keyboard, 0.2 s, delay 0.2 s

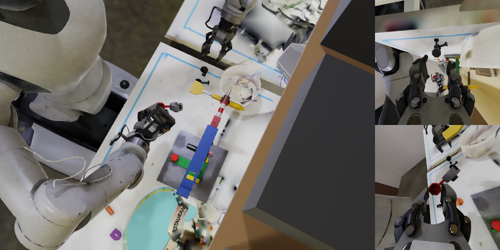R -90 1022 365, 36 33 87, 68 55 -49, 28. L 88 1114 595, -40 71 -59, 83 0 -56, 44. Camera 1199, 0 96 29, 100 0 0

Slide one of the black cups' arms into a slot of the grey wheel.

R> a3 r7 s8 k1 q2 l8 x28 L> x1
